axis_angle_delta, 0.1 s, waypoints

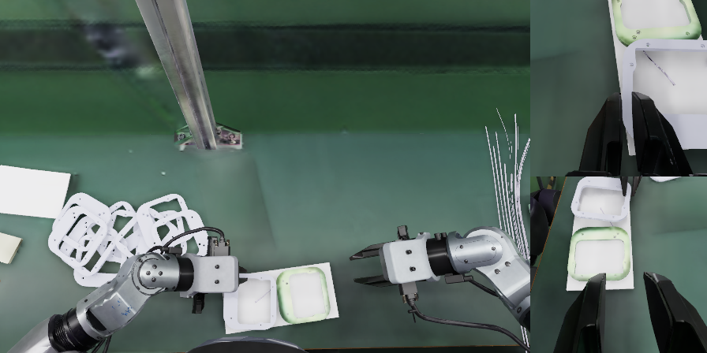R 175 -146 111, -14 77 -63, 99 15 -3, 25. L 159 31 28, 1 -77 -64, -100 -2 1, 7. Camera 151 13 700, 26 -3 -97, 3 -100 3

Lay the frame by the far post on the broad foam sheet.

right position: 0.0 0.0 0.0; rotation: -0.04 -0.96 -0.27 0.1; gripper: 2.6
left position: 0.2 0.2 -0.6; rotation: 0.93 0.06 0.36 0.6; gripper: 0.0
